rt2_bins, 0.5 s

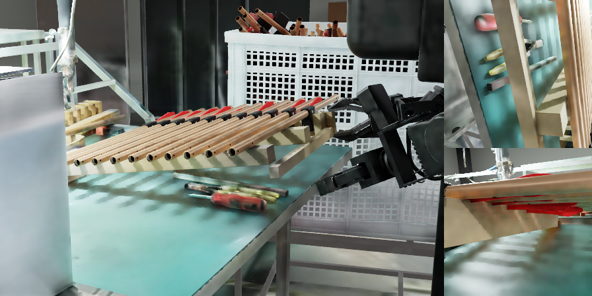R 110 -108 114, 91 36 -20, -20 -2 -98, 49. L 16 172 61, 83 -26 -50, -31 -95 0, 67. Camera -338 1277 412, 45 -86 -24, -88 -47 0

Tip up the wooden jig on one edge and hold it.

0 150 130 192 125 162 127 241 128 128 128 128 128 128 97
